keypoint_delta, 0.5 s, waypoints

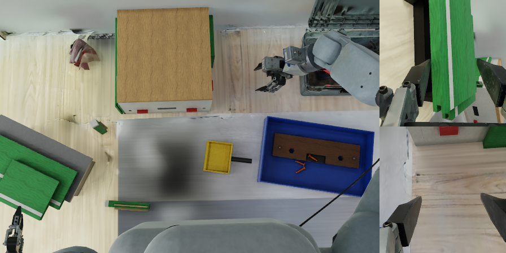R 221 1203 376, -53 85 -2, -3 0 100, 69. L -494 1129 -51, -9 45 89, 25 -86 45, 54. Camera 1330, 0 98 18, 100 0 0

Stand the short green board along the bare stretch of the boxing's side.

R500500500500499496499500505 L501509504490496498498491504
